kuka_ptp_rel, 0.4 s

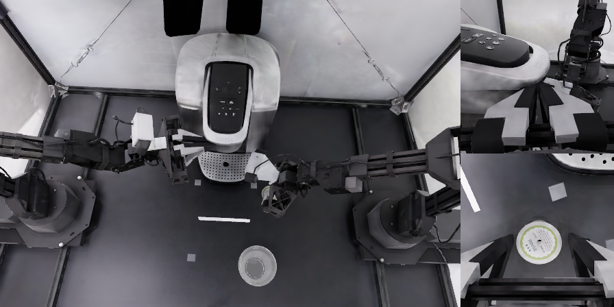R joints -11 2 42 -6 29 12, 75 -132 49, 9 28 -96, 95 -32 0, 61. L joints 13 -11 49 1 -38 0, 104 36 270, 23 -97 0, -97 -23 -1, 0. Camera -209 -9 878, 44 0 -90, 4 -100 2

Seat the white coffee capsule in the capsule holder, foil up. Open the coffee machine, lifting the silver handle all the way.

R: PTP_REL {A1 -0.02, A2 -0.03, A3 0.03, A4 -0.01, A5 -0.15, A6 0.16}
R: GRIP(43.8)
L: PTP_REL {A1 -0.44, A2 -2.72, A3 -2.05, A4 -1.86, A5 4.49, A6 1.50}
